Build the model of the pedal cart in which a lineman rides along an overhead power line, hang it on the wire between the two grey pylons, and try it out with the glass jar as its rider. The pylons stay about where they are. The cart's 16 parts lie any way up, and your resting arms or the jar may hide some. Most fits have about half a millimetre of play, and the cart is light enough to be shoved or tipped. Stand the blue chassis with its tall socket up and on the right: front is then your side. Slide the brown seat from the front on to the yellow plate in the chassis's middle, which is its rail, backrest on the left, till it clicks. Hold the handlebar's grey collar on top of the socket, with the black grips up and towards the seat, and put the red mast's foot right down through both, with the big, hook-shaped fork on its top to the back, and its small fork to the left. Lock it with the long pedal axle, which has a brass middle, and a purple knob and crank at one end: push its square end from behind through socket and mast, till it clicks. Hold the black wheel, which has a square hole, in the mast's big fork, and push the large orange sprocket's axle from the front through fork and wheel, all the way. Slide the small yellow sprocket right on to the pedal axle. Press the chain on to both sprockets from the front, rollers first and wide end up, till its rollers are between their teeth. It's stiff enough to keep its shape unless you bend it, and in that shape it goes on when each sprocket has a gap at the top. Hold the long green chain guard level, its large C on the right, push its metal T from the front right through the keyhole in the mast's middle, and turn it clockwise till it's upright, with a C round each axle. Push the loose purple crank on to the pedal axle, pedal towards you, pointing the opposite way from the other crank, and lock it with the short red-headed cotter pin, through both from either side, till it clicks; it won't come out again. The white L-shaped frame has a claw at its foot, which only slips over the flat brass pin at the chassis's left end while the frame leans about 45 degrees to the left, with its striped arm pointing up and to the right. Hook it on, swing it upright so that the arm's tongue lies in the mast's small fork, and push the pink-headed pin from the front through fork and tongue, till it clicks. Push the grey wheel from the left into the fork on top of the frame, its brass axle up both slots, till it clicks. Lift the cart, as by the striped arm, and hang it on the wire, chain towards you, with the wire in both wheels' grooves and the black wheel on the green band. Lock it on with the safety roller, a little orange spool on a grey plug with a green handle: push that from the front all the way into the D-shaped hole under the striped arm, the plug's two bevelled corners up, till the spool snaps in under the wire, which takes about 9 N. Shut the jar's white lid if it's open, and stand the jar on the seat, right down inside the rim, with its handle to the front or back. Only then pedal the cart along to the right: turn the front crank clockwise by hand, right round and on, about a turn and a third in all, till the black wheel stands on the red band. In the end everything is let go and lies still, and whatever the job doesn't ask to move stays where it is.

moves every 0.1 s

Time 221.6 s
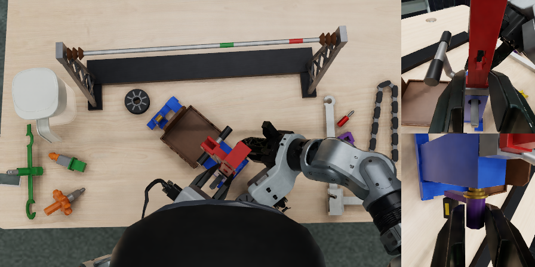C579 R517690282434572520444435551015e567636237 L511675271562526574576500436020e443642224

R494500494
R494500494
R494500494
R494500494
R495500496
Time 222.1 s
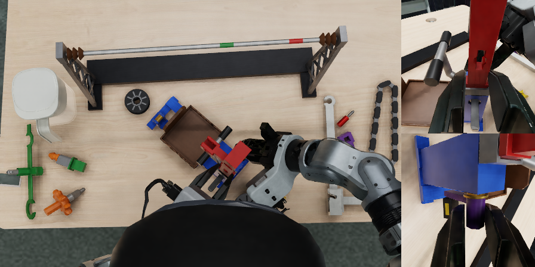C579 R516690281434572519444435551015e567637237 L511675271562526574576500436020e443642224

R497500497
R498500498
R498499498
R498500498
R498500498
R498500498
R498500498
R498500498
R498500498
R498500498
R495500494499499501490 L501498501
R492500491498498502490 L502496502501500499490
R490501489497497503490 L502495503
R489501487497497503490 L502494504
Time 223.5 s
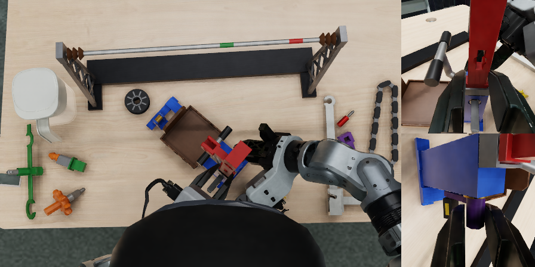C579 R515690281433572519444435551015e566637237 L511675271562526574576500435020e443642224

R490501486496496503490 L503493505502500498490
R488501485496496503490 L503493505502500497490
R489501485496496503490 L503493505502500497490
R490501486497497503490 L503493505502500497490
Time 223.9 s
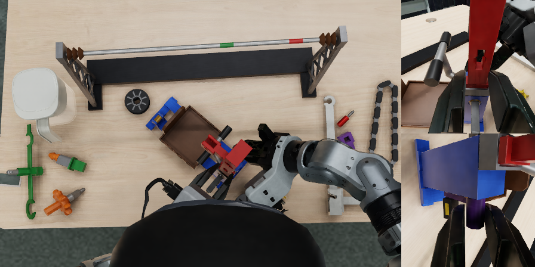C579 R515690281433572519444435551015e566637237 L511675271562526574576501435020e443642224

R490501486497496503490 L503494505502499497490
R490501486497496503490 L503494505502500497490
R493501489497497502490 L502495503501500498490
R495501492498498502490 L501496502
